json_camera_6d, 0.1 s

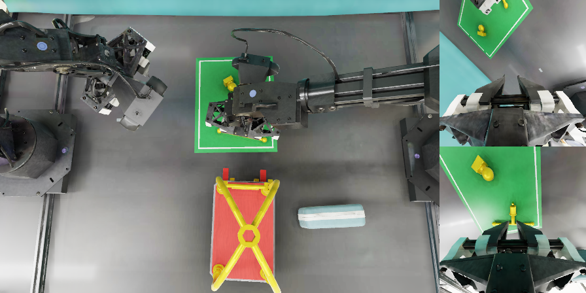R 54 -41 677, 6 14 99, 98 20 -9, 15. L -162 -132 593, 23 -2 97, -62 77 16, 30. Camera 680, -4 -23 -97
{"right": {"position": [0.054, -0.041, 0.677], "rotation": [0.207, -0.971, 0.122, 0.976, 0.196, -0.091], "gripper": 0.015}, "left": {"position": [-0.162, -0.132, 0.593], "rotation": [0.751, 0.640, -0.166, -0.619, 0.769, 0.161], "gripper": 0.030}}

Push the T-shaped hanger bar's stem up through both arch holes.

{"right": {"position": [0.055, -0.044, 0.686], "rotation": [0.212, -0.969, 0.125, 0.975, 0.201, -0.094], "gripper": 0.016}, "left": {"position": [-0.162, -0.132, 0.592], "rotation": [0.751, 0.639, -0.166, -0.618, 0.769, 0.162], "gripper": 0.030}}
